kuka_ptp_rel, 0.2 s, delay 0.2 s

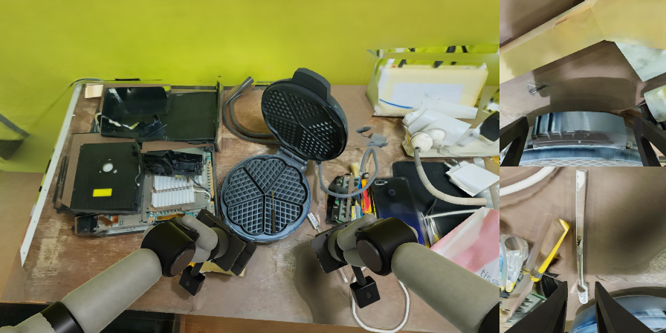R joints -66 17 -93 -61 -82 -35 -12, 483 -77 46, 24 13 -96, -46 89 0, 23. L joints -48 35 -68 -79 -114 -41 -6, 484 131 36, 31 -20 -93, 54 84 0, 89. Camera 320 15 773, 41 11 -90, 7 -99 -9

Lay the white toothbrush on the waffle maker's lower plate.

R: PTP_REL {A1 0.75, A2 -0.56, A3 0.11, A4 0.87, A5 -0.54, A6 0.15, A7 0.25}
R: GRIP(24.4)
L: PTP_REL {A1 -0.31, A2 1.02, A3 -0.15, A4 -1.54, A5 0.87, A6 -0.31, A7 -0.66}
L: GRIP(89.8)
